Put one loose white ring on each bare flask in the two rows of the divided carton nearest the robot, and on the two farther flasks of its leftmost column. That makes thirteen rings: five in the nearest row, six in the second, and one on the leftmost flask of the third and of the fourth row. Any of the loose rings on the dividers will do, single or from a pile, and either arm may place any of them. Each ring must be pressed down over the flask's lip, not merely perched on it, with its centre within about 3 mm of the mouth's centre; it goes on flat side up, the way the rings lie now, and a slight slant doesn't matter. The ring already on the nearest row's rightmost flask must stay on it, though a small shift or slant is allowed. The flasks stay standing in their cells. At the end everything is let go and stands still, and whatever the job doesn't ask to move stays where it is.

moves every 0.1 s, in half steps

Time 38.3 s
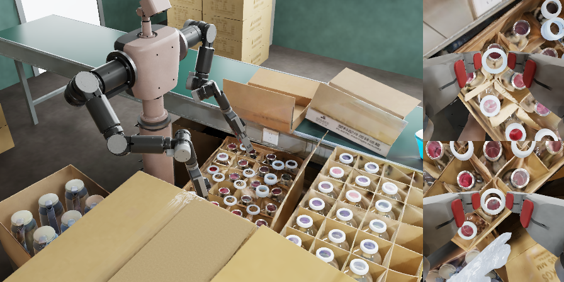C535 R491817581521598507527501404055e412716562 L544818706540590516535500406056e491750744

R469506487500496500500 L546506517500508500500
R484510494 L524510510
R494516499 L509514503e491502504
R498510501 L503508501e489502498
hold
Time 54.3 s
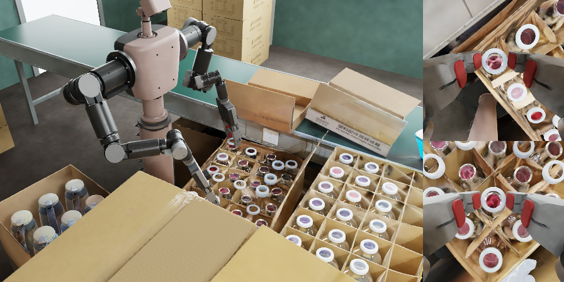C535 R498822606537592514532501405055e407729567 L527822723522597510538501408055e485756758

hold
hold
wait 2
R500508500 L498506501
R501514502 L497512499
R499516503 L497514499
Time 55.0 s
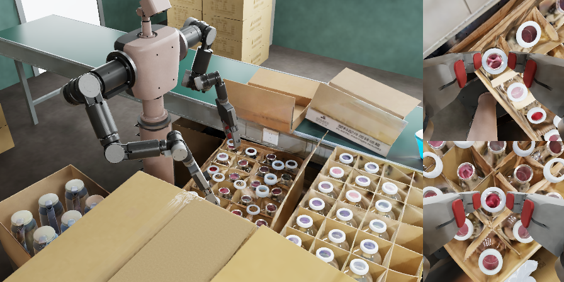C535 R499824605537592514532501405055e407730567 L526823722522597509539500408055e484756758

R499514503 L497516499e479500497
R501514502 L498516501e476500497
R501516502 L496516501
R498516501 L498514501
R498514501 L500512500
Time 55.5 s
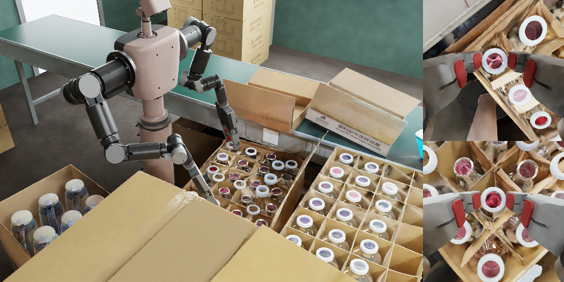C535 R499828606537592514532501405055e406731568 L526827722522597509539500408055e480756759

R500512500 L500510500
R500510500 L500510500
R500508500 L500508500e486498497
R500506500 L499506503e485498496
L498504501
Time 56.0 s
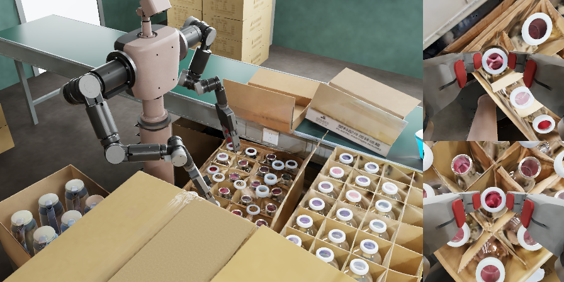C535 R499830606537592514532501405055e406732569 L526829722522597510539501408055e478756760

hold
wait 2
R499504498
R499508498
R498504501
R498502501
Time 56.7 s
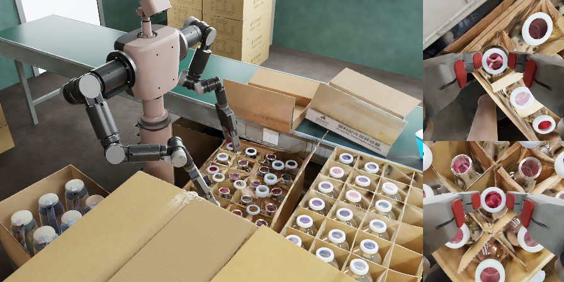C535 R499830606538592514532501405055e406732569 L526830722522597510539501408055e478756760

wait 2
R499498498 L500498500500500500505
R499496498 L498498501500500500505
R500496500498500501518 L499498498500500500516
R500498500498500501518 L500498500500500500518
R500488500500500500507 L500488500500498500506
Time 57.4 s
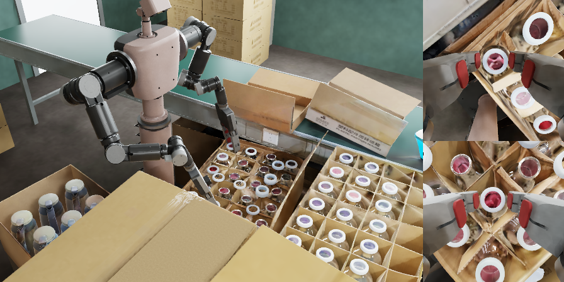C535 R499830606537592513532501405072e407731569 L526829723521597510539501408071e478756759

R500480500 L500480500
R500470500 L499470498
R500462500 L499462498
R504462509 L517458482500500500507
R506464520500498500500 L533454466
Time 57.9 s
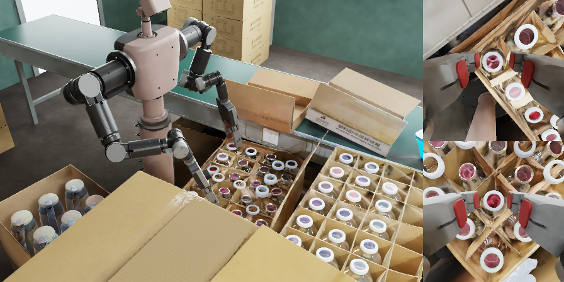C535 R498823606536592513532501405072e408729567 L527821721521597511539501408076e481755753

R508464540498494501500 L556456443499500498511
R512464557498494501500 L574462428499500498513
R513470569498494501500 L586470420500500500513
R514476578499494503500 L594476417500500500510e594444446
R513484580499494503500e540500555 L595482419499500498513e597438458
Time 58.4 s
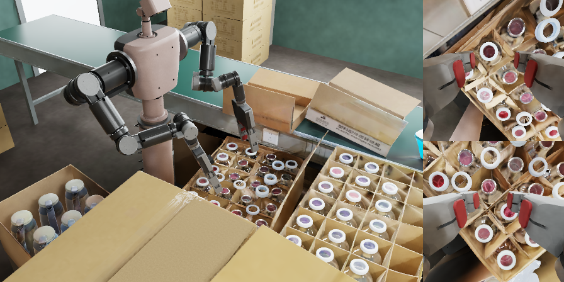C535 R501814622534593514536501407072e418726575 L546813702521597510538501408098e499744736

R514488582500494500500e536502557 L602486422499500498510
R514494585501492502500 L600494423501514497500
R513500580499492503500 L603496423502528492500
R512504571 L591502431500538490500
R509506564498496501500 L580508446503542491500e547456497
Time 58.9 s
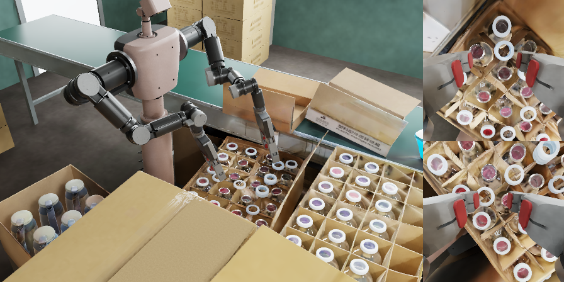C535 R505814644531594515542501409072e427724590 L574813679528596504516500401106e517725727

R508510548 L556514462503530493500e535464498
R506514534501496502500 L545516477503518493500
R501516516e510488508 L521518488502508496500
R498516501e505490497 L505514497
R502508499 L500506500
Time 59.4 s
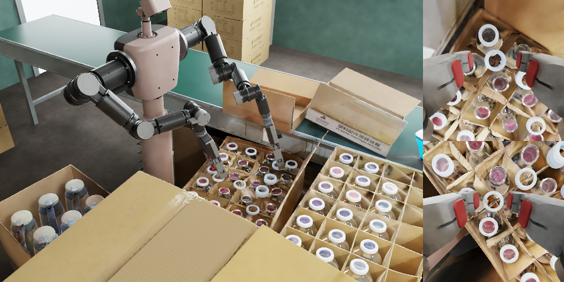C535 R506817651530594516544501410072e430722595 L582817675532595503504502400106e521720726

Le507504507
hold
hold
hold
hold
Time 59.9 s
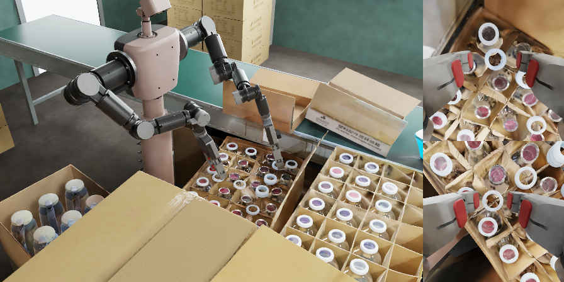C535 R505818650530594516544501410072e430722595 L581818675531595503503502400106e522719726

hold
hold
R498514501 L502506496498502501469
R497530502 L506512491497502499469
R497530502 L504516495
R497526499 L500518500500500500505
